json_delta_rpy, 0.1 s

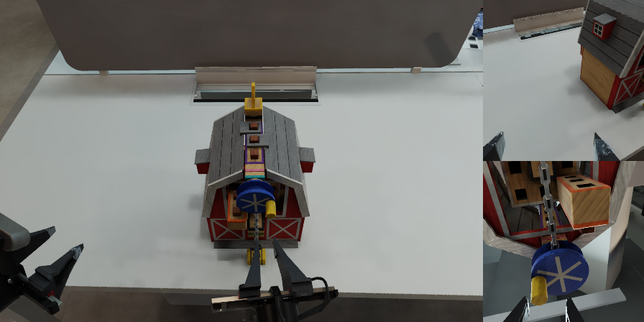R 242 -16 213, 99 13 11, -14 98 10, 25. L 245 296 216, 84 -45 -30, -47 -88 0, 60. Camera -1 -1 701, 64 4 -77, 2 -100 -3

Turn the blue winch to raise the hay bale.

{"right": {"position": {"x": 6.6, "y": 1.1, "z": 1.4}, "grip": 0.27}}
